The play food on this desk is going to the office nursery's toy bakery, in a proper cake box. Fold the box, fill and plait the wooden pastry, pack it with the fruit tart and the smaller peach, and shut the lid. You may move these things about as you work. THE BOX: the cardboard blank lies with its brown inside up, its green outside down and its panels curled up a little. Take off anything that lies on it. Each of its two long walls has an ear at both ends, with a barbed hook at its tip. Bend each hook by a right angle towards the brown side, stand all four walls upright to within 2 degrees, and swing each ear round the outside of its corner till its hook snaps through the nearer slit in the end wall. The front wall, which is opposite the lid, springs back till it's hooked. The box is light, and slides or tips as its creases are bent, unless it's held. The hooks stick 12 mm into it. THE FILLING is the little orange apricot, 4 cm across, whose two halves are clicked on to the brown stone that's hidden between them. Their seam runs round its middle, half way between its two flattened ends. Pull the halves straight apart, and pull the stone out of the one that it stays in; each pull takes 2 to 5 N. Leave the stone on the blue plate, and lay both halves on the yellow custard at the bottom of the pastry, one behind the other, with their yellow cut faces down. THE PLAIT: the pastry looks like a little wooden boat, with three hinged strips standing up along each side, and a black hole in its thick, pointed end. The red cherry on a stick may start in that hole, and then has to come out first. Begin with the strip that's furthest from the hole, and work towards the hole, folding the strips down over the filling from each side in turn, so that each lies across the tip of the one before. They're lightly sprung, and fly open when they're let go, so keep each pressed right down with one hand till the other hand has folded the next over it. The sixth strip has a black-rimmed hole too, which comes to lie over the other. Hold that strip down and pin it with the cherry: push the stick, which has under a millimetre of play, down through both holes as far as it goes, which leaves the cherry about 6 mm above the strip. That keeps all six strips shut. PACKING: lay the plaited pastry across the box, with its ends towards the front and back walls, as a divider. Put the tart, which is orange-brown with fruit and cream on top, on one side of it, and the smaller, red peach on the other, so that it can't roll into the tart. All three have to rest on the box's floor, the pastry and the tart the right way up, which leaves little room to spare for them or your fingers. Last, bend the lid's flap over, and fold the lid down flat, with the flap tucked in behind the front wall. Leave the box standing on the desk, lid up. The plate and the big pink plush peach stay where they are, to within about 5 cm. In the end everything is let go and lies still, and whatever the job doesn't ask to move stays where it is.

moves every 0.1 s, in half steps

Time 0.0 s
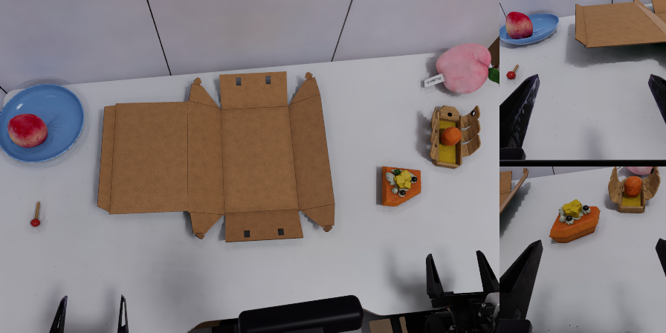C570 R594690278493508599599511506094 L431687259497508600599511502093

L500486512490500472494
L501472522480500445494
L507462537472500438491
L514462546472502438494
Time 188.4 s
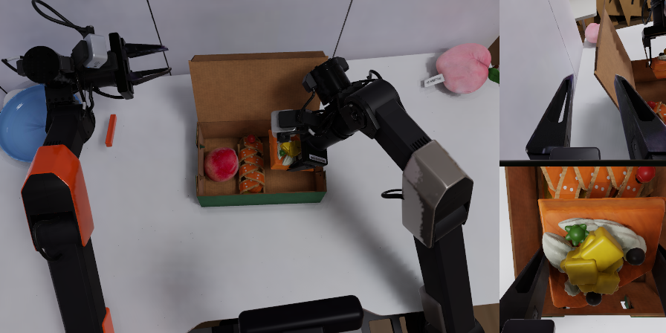C570 R518693328449586499498501600075 L464653357598500519518525405035

R500572500500498474490
R498560498499498480490
R498552498501500480490
R500548498501500478490
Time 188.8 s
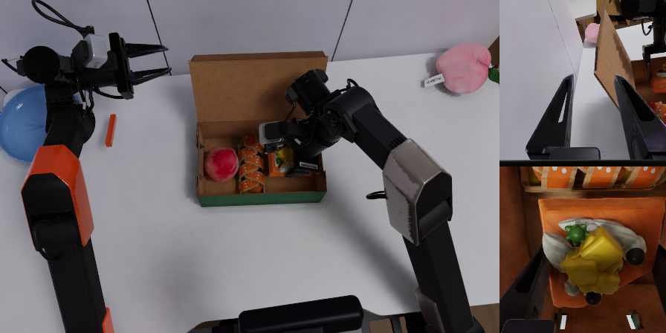C570 R518704328463593499498500600075 L464653357598500519518525405035

R498540498501498482490
R498536498500500488490
R500532500499500492490
R500526498
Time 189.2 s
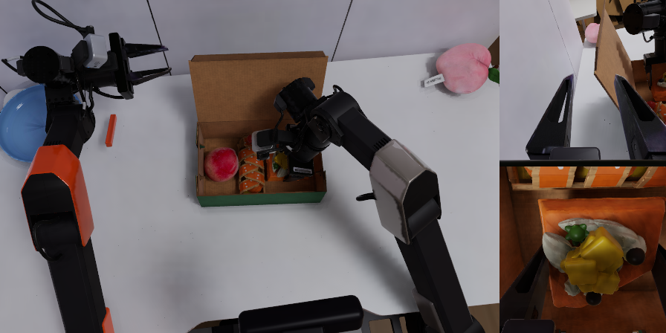C570 R518710328470595499498500600075 L464653357598500519518525405035

R500522500501500496490
R502518500
R502516500
R502516500
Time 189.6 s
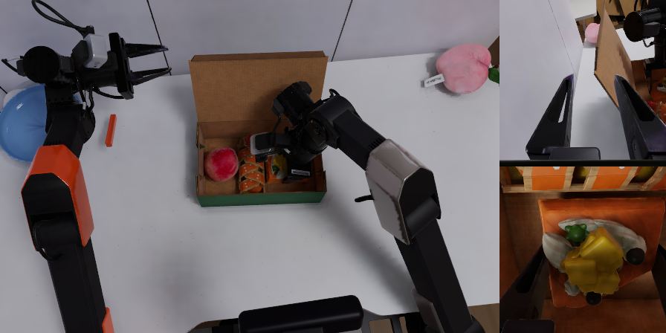C570 R518713328471596499498500600075 L464653357598500519518525405035

R502514500
R502508500
R502504500
hold
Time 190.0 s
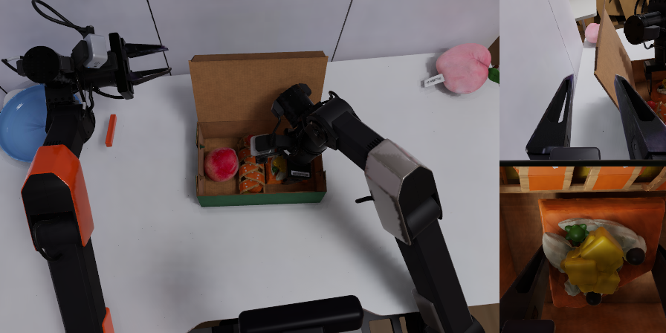C570 R518714328471596500498500600075 L464653357598500519518525405035

hold
R502502500500500498514
R502502500500500498512
R502502500500500498508
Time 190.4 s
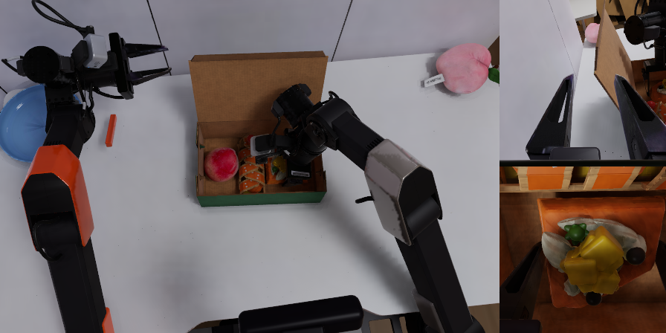C570 R518714328471596500498499600086 L464653357598500519518525405035

hold
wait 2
R500476500499500508500 L524502503
R498452500498500516500 L550504505498500500500
R500424502499500524500 L558500502494502501500
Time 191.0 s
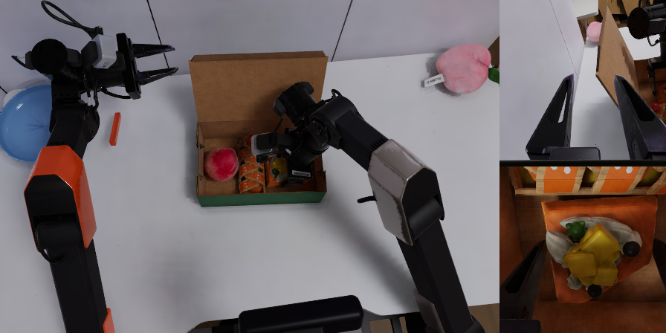C570 R517710327466594497497502600086 L469655358598501519518525405035

R503404508500502530500 L555496500
R505398511500502540500 L542492502497500504500
R505398511500502546500 L540496504
R537412513504522531481 L526494500
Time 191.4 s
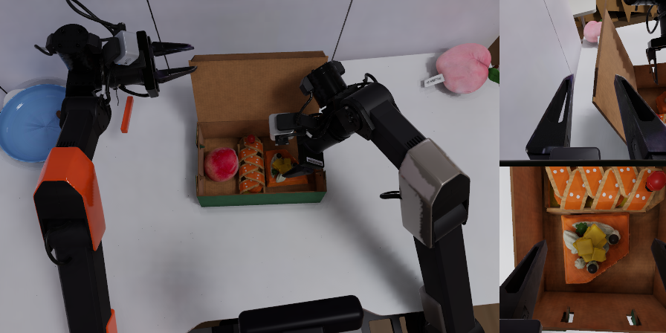C570 R517693327443582496498504600082 L477654358598503519518524405035

R566424515508540513481 L514498498
R583426510509548507470 L504500501
R583420510511546508480
R581420509513546510469
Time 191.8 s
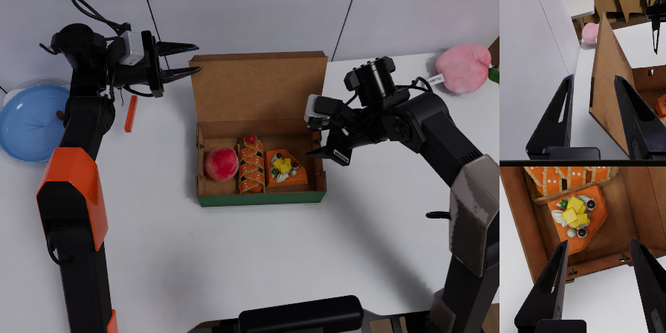C570 R530682330441579516528502596046 L478653358598503518517524405035

R579422509513546510479
R582424507510546512469
R581424509510546514480
R570438508510538512479
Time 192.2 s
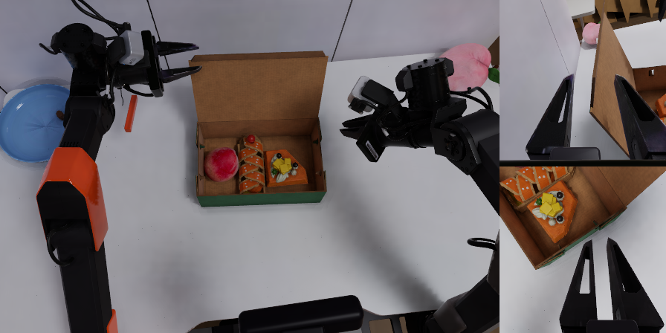C570 R544670332444574537556501583007 L478653358598503519517524405035

R554452506509530509489
R530472502505516505500 L500500500500500502465
R514486502504506501500 L500500500500500502465
R506496501 L500500500498500500480
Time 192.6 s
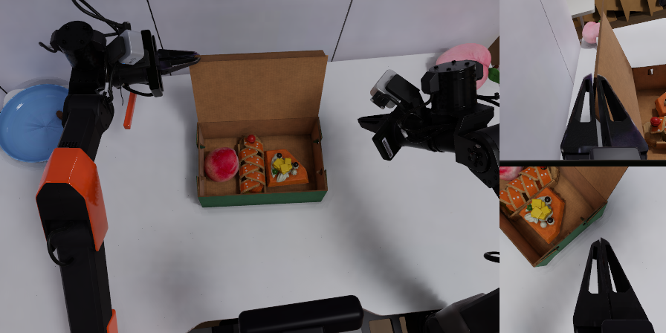C570 R549665332446571545564500577000 L478653358598503519517525405004

R504498503
R504500503
R504500503
hold
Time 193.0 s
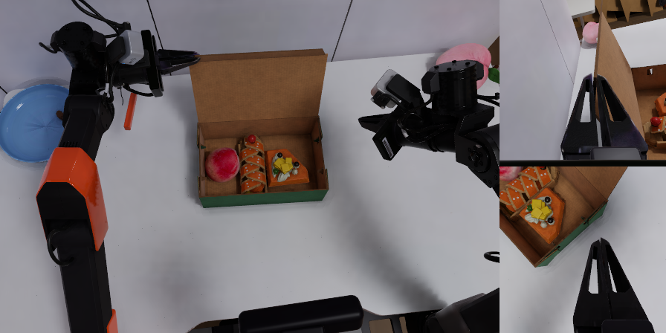C570 R549665332446571545564500577000 L478653358598503519517525405004

hold
hold
hold
L501498490525502506497
L503498480551506509497
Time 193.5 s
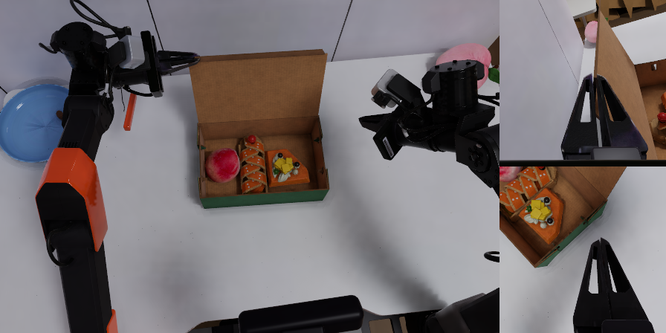C570 R549665332446571545564500577000 L478654357598503518516536408004

L502500474559506508497
L502500472561508509497
L502500470563508509497
L504498470562508507497
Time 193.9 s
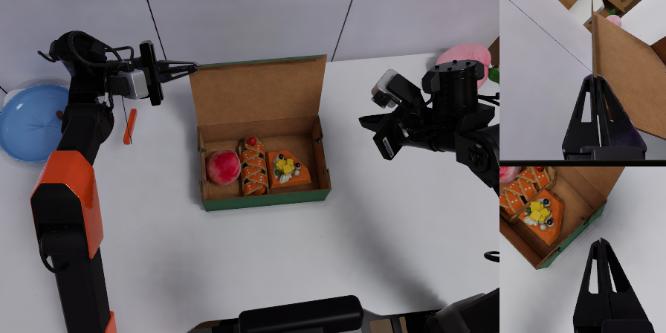C570 R549665332446571545564500577000 L478654353599502516509573433003

L504502470562510507498
L504504468564510507498
L504504470562510505498
L506506471562510505498
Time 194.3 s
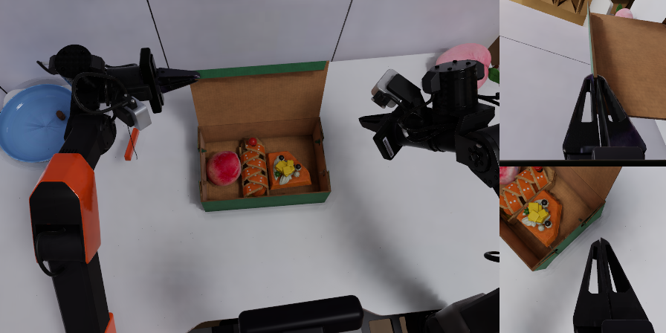C570 R549665332446571545564500577000 L478655348599500512503596471003

L506508473564506505498
L504506474564504505498
L502508474564504505498
L503508476564502505498
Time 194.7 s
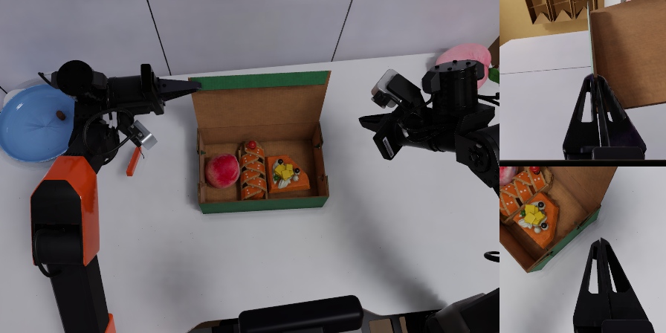C570 R549665332446571545564500577000 L479656345599499511499599516003

L503508478564502505498
L503508478562502507498
L506510458554504506498
L507510436542504504498
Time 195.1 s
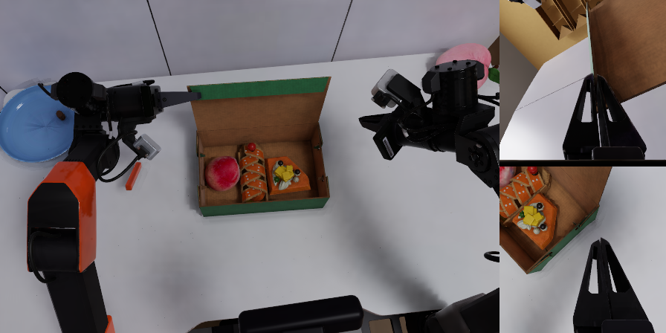C570 R549665332446571545564500577000 L478658340599498511495583555003

L510520427540504504498
L510526427538504503498
L510532431538504503498
L509540435538504505498
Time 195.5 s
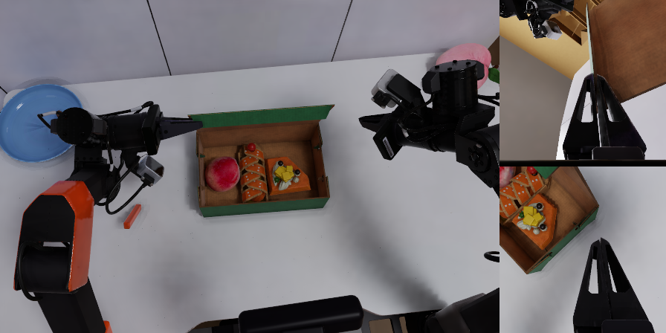C570 R549665332446571545564500577000 L479661327599497511493561579003

L509548439536504505498
L508556443532504502498
L508564447532504502498
L509570453534502505498
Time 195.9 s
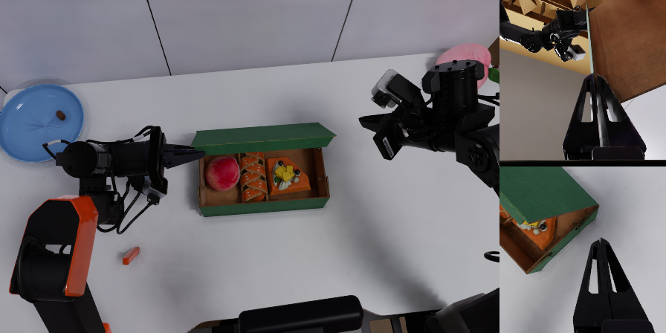C570 R549665332446571545564500577000 L480667317600497509493532595003

L506554473512502504498
L503534490492502501498
L500520502490500499498
L500520502492500499498
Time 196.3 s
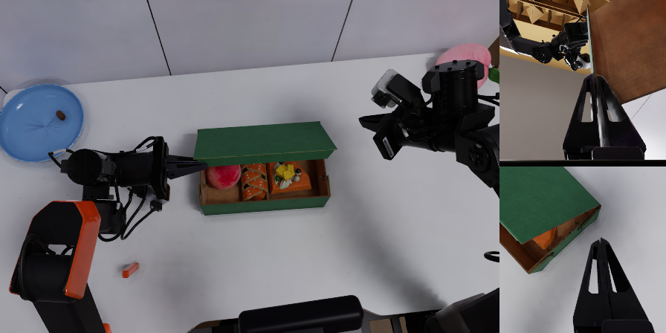C570 R549665332446571545564500577000 L481671314600498508493527596003

L500520502492500499498
L502520502492500499498
L500520502490500499498
L500520502490500499498
L499520504492500499498
L501518504492500499498
L501520504492500499498
L499518504492500499498
L499516504492500499498
L500516502492500499498
L500512502494500499498
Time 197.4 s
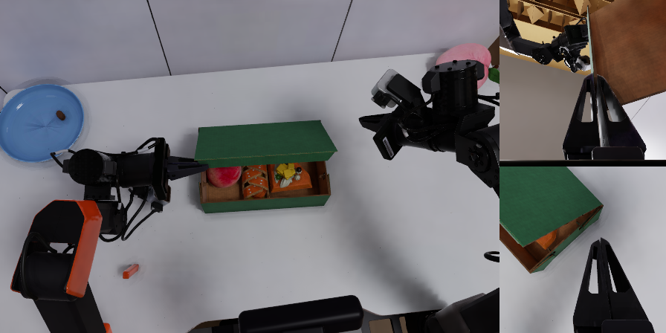C570 R549665332446571545564500577000 L481672314600498507494528596003

L500510502
L499510504
L499510504
L499510504
L499508504
L500506502
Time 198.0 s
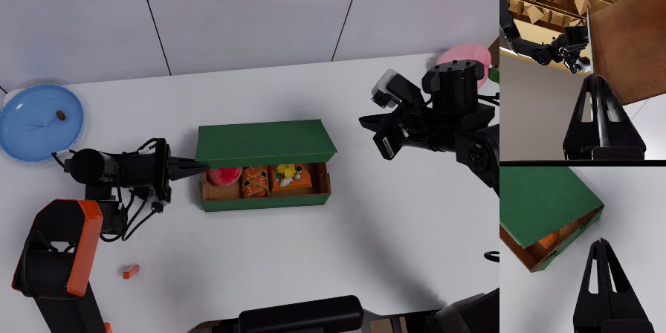C570 R549665332446571545564500577000 L481673314600498507494529596003

L500504502
L499504504
L500504502
L500504502
L500504502
L500504502
L500504502
L500504502
L500504502
L500504502498498500514
L500504502498498500513
L500502500500500500509
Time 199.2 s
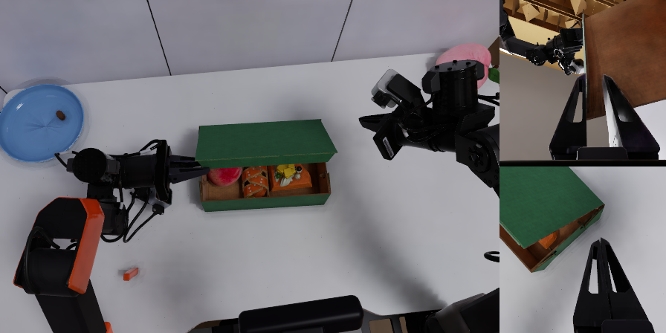C570 R549665332446571545564500577000 L481675315600498508493533594015

L501488496506502501500
L501486496506502501500
L500488498
R459504492 L482492497498490498500
